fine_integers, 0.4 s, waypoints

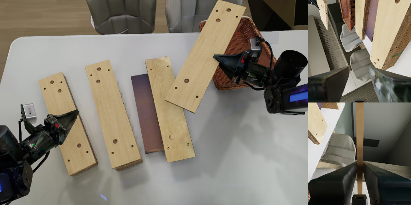R 501 -244 243, 68 72 -10, 0 14 99, 8. L 423 182 218, 63 -69 -36, -3 44 -90, 35. Camera 173 13 800, 38 -8 -92, -21 -98 0
50111,-24412,24332,6432,18801,16397,821,42252,18197,21771,-5050,21536,-13291,3509

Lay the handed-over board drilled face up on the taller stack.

45931,-11110,21718,5400,19700,19049,0,43665,8799,20671,-4434,20612,-18386,3390
